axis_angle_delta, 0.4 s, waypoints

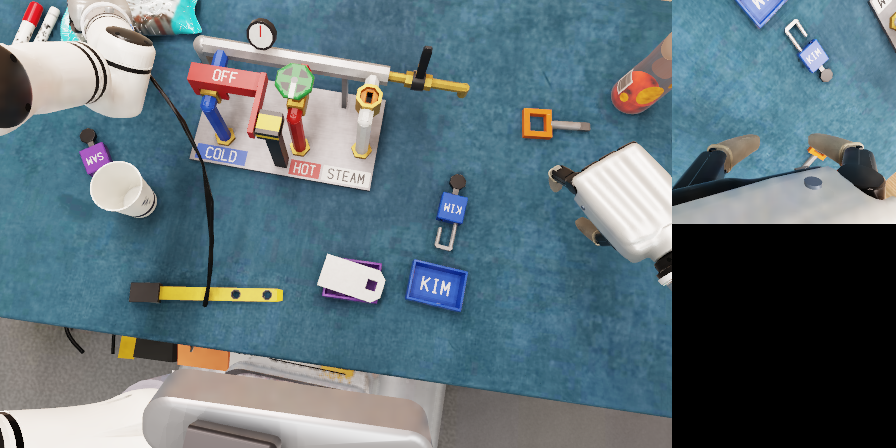R 322 -304 189, 15 14 -98, 71 67 20, 42, tips -3 66 126, -3 130 133, -9 86 77, -27 85 72, -46 91 69. L 515 370 46, -23 14 -96, 87 47 -14, 78, tips -2 50 136, -2 145 144, 10 86 85, 28 87 81, 46 93 78. Camera 127 -52 755, 22 4 -97, 15 -99 -1

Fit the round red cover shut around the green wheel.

right position: 0.0 0.0 0.0; gripper: 4.9; thumb: 0.0 0.0 0.0; index: 0.0 0.0 0.0
left position: -0.6 0.3 -2.1; rotation: 0.15 0.82 -0.55 0.2; gripper: 8.4; thumb: 0.0 0.0 0.0; index: 0.0 0.0 0.0
